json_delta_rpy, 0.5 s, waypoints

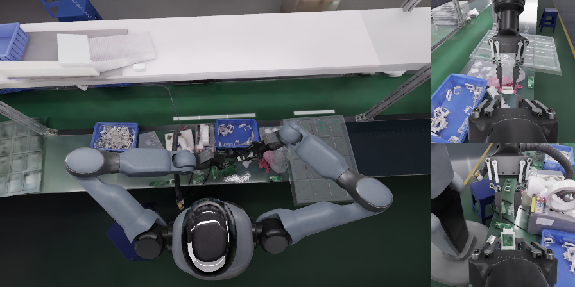R 338 -163 205, -15 63 -76, 97 23 0, 27. L 328 -119 228, 17 -75 -64, -97 -23 0, 27. Camera 66 -18 1287, 31 -1 -95, -5 -100 0

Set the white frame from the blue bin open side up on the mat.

{"right": {"position": {"x": -0.1, "y": -0.1, "z": -0.2}, "rotation": {"roll": 0.1, "pitch": 0.1, "yaw": -0.1}, "grip": 0.21}, "left": {"position": {"x": 3.8, "y": -15.6, "z": -12.1}}}
